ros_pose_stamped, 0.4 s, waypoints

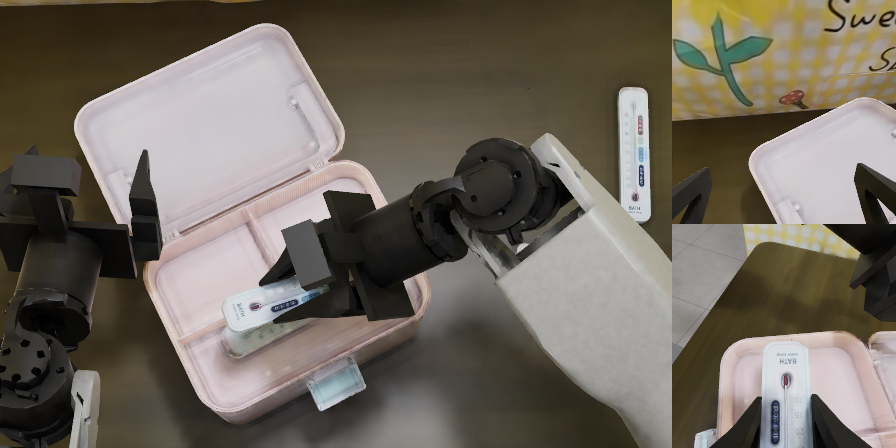R 343 75 200, -30 78 -55, 92 38 4, 29. L 448 242 200, 94 -1 -35, -2 -100 -1, 90. Camera 159 23 1048, 28 1 -96, 5 -100 0
right_pose: {position: {x: 0.3432, y: 0.0753, z: 0.1997}, orientation: {x: -0.480, y: -0.737, z: -0.279, w: 0.385}}
right_gripper: {position: 0.0290}
left_pose: {position: {x: 0.4481, y: 0.2416, z: 0.1999}, orientation: {x: 0.823, y: -0.009, z: 0.568, w: 0.001}}
left_gripper: {position: 0.0896}

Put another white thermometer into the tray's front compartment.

right_pose: {position: {x: 0.3207, y: 0.0748, z: 0.1960}, orientation: {x: -0.431, y: -0.754, z: -0.293, w: 0.400}}
right_gripper: {position: 0.0000}
left_gripper: {position: 0.0894}
